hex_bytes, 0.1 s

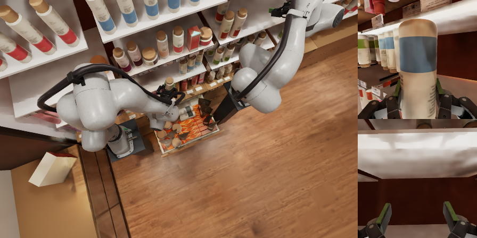R 549 727 838, -33 53 78, -92 1 -39, 91. L -65 991 498, 22 21 95, -97 -1 22, 57. Camera 1120, 0 97 25, 100 1 0

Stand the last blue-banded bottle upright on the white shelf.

8008008008008008000007E87F68B480D8217EFCD1
